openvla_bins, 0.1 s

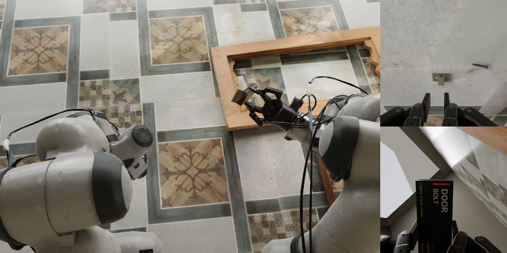R 199 -105 1123, -83 -53 18, -41 79 47, 49. L -306 152 1162, -51 37 78, 8 92 -38, 24. Camera 1192, 1 -39 -92

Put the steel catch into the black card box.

128 128 128 128 128 129 141 128 128 128 128 128 128 69
